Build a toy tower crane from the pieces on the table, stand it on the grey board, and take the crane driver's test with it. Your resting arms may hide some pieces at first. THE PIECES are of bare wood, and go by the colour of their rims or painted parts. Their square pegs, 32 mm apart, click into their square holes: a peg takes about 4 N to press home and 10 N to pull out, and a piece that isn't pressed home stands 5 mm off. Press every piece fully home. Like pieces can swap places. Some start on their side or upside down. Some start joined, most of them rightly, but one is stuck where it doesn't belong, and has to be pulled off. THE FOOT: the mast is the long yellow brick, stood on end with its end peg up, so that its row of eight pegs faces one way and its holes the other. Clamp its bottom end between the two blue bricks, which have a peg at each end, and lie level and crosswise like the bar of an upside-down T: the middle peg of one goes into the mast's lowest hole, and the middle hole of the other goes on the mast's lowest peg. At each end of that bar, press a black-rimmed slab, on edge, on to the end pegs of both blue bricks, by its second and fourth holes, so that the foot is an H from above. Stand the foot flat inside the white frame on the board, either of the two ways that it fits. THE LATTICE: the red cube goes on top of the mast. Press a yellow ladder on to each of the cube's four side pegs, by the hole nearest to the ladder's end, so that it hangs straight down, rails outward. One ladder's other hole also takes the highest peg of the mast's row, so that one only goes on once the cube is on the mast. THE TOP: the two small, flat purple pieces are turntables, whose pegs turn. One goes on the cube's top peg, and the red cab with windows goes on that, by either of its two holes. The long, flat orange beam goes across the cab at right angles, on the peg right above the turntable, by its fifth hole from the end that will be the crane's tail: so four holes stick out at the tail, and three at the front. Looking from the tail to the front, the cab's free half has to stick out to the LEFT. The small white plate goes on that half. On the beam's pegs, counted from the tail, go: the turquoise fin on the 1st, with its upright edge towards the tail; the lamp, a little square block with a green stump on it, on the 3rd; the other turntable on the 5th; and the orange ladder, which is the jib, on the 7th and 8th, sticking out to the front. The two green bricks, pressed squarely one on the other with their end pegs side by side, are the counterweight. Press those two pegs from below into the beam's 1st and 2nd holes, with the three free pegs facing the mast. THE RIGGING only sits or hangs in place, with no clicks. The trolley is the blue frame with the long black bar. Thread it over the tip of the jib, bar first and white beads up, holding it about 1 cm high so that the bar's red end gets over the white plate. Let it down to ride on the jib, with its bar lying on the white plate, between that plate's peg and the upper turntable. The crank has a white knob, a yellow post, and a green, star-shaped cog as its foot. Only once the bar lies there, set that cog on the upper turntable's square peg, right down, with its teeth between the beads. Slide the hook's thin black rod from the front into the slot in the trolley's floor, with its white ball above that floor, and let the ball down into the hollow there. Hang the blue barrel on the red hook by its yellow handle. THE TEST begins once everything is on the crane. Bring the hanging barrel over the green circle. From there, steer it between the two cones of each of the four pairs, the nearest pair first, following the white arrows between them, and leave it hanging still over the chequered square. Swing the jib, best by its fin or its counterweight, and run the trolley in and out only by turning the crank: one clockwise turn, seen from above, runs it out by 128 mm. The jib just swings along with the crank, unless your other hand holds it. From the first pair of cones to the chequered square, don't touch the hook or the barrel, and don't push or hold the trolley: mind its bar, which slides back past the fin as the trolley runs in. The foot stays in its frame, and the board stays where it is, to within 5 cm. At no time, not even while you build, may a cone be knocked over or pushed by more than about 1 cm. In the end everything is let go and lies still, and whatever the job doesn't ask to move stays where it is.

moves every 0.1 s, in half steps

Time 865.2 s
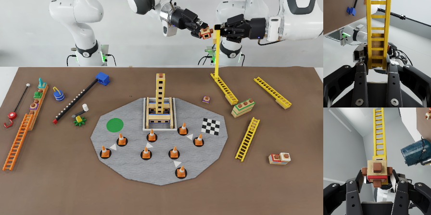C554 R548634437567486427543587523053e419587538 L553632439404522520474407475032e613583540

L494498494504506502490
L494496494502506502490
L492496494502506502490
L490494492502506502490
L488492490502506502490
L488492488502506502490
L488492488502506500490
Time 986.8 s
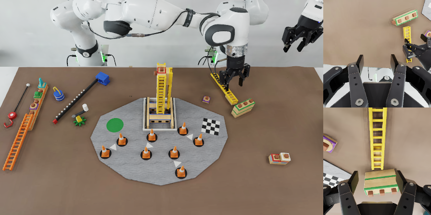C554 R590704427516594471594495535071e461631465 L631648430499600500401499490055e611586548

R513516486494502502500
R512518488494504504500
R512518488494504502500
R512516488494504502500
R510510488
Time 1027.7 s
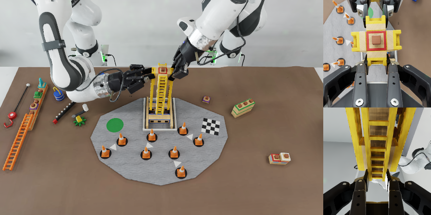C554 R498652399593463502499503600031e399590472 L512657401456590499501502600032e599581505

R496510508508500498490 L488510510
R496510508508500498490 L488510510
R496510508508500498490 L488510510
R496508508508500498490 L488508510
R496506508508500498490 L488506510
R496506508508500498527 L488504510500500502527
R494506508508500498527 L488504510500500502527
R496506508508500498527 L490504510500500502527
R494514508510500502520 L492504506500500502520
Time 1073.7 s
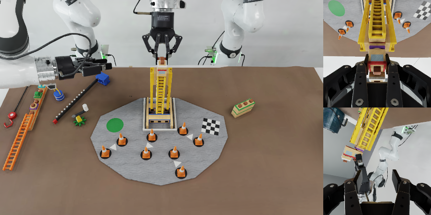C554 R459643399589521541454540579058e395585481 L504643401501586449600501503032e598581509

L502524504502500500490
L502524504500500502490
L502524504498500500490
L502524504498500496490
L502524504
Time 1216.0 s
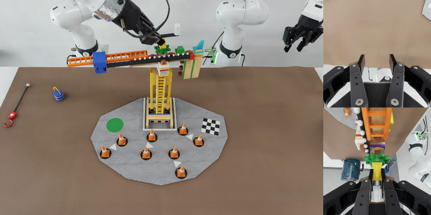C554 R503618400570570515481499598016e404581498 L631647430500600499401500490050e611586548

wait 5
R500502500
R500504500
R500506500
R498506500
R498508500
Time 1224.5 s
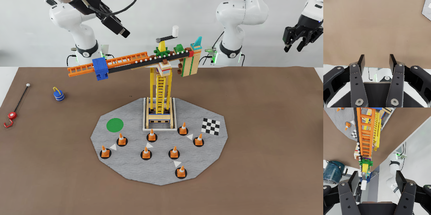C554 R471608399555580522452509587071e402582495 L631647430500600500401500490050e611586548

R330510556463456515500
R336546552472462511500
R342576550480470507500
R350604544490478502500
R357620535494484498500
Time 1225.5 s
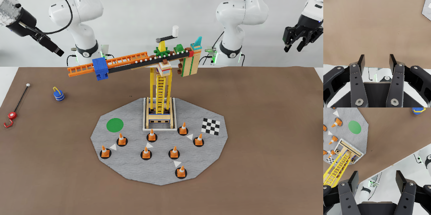C554 R410642409542589519433516572071e387581515 L631647430500600499401500490050e611586548

R363622519490488500500
R364620507486480503500
R364620495482474507500
R365618477475464513500
R361620463473456519500
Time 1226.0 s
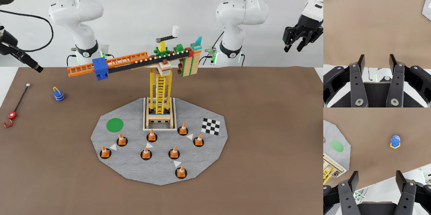C554 R382665410535593513423520561071e384582516 L631647430500600499401500490050e611586548

R358624451473448525500
R354626444475444529500
R350628444479442531500
R348628444481440533500
R356628450485444531500
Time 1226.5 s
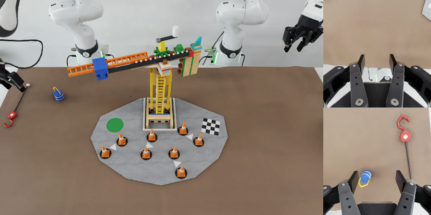C554 R356687400514599503405513527071e387582505 L631647430500600499401500490050e611586548

R364628455489450532500
R393616466495462526500
R419604473499472518500
R451576480502482510500
R468554487502490506500
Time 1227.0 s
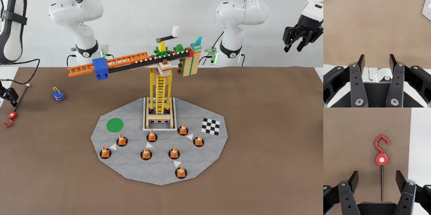C554 R341706396500600501400500506071e392584488 L631647430500600499401500490050e611586548

R480530489
R486514489
R490506492
R490506492
R490506492
R490506492
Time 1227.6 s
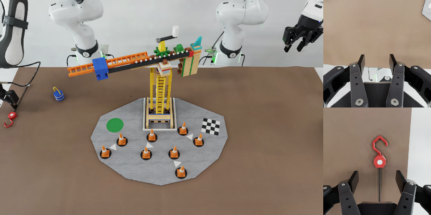C554 R340708395499600501400499505071e393584485 L631647430500600499401500490050e611586548

R490506494
R492506494
R494504492
R498504494
R500502496
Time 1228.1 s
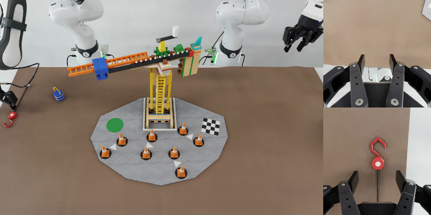C554 R339709394499600501400499504071e393585483 L631647430500600499401500490050e611586548

hold
hold
R500496502
R502496502
R502496502
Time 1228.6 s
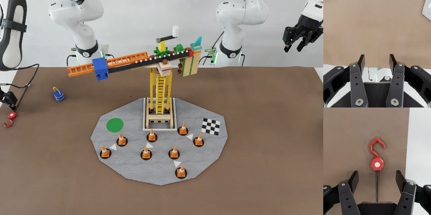C554 R338709394499600501400499504071e393585483 L631647430500600499401500490050e611586548

R504496502
R504498502
R504498502
R504498502
R504498502
R504498502
R504498502
R504498502
R504498502
R504504502
R504512502
R504532502
R502554504
R498566504
R490574502
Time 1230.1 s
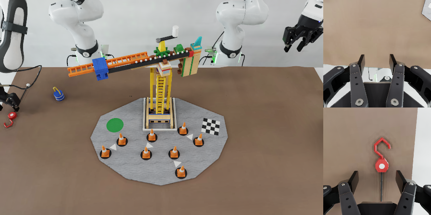C554 R341713395502600499400502505071e394586481 L631647430500600499401500490050e611586548

R486568499
R484560499502498506500
R482546497502498506500
R484534499
R484524499502498504472
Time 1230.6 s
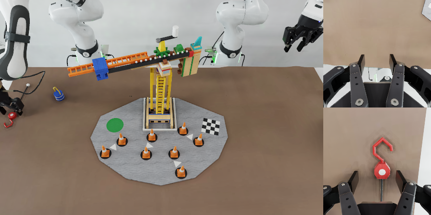C554 R340720395502600500400502505070e395588476 L631647430500600499401500490050e611586548

R486518497502498504472
R486516497500498504466
R488516498500500504481
R488516498502500504490
R494516498
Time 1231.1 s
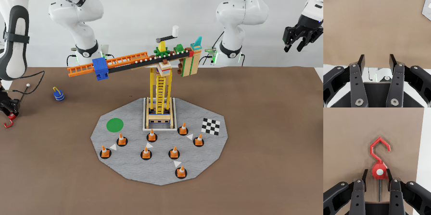C554 R339720395501600499400501505034e395588476 L631647430500600499401500490050e611586548

R494516498
R496518498
R496518498
R496518498
R496516498
R496516498
R496516498
R496518498
R496518498
R496518498502498504495
R496518498
R496518500
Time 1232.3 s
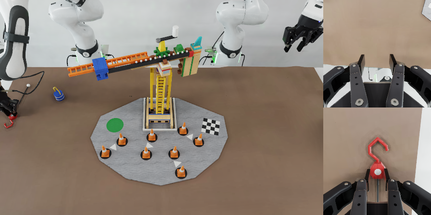C554 R339720394501600499400501504027e395588476 L631647430500600499401500490050e611586548

R498518500
R498518500
R498518500
R498518500
R498518500
R498518500
R498518500
R498518500504500502472
R498518500504500502472
R500518502504500502473
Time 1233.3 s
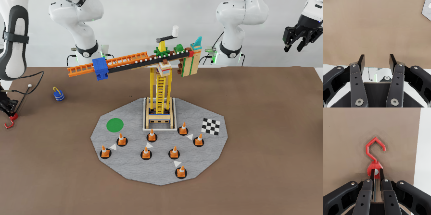C554 R338720394501600498400501504006e395588476 L631647430500600499401500490050e611586548

R502520502504500502488
R502518502
R502518502
R502518502
R502518502
R502518502
R502518502
R502518502
R502518502
R502518502
R502518502
R502518502
R502518502
R502518502
R502518502
R502518502
R502518502504500502540
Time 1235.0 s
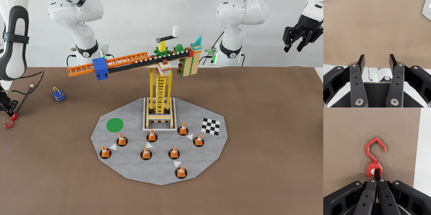C554 R338720394501600498400501504000e395588475 L631647430500600499401500490050e611586548

R502518502504500502540
R502518504504500502540
R498520508504500502540
R494518510506500502532
R492516510504500502520
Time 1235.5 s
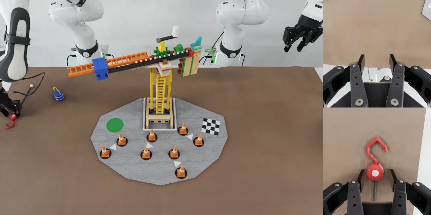C554 R339722394500600500400500504052e395589474 L631647430500600499401500490050e611586548

R494508504502500502508
R494498498
R498490494
R500486494
R500486494
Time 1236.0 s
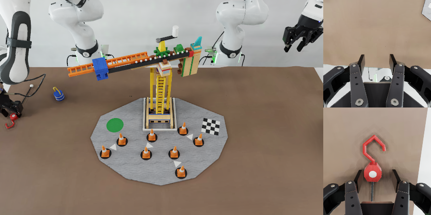C554 R338724395499600501400499504056e396589472 L631647430500600499401500490050e611586548

R502488496
R502490498
R504492502
R504488502
R504486504
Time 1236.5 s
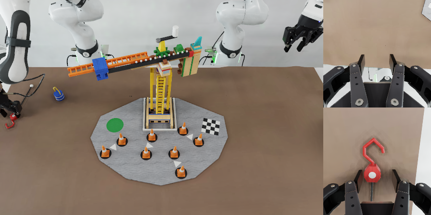C554 R338723394499600500400499504056e395589473 L631647430500600499401500490050e611586548

R504472506
R504460508
R508438510
R512422512
R531404517
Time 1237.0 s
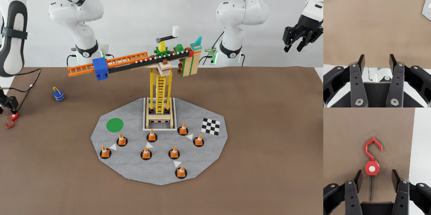C554 R338714394500600499400500503056e393586480 L631647430500600499401500490050e611586548

R551396526504500500500
R581386537502498500500
R604380548502496498500
R624378559500494498500
R636376565498494498500
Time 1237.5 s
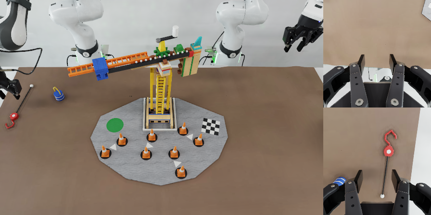C554 R352692399501600501400501500056e388582503 L631647430500600499401500490050e611586548

R638376567498494500500
R633376569498494502500
R625380569498492504500
R619382569500494506500
R614386564500494508500
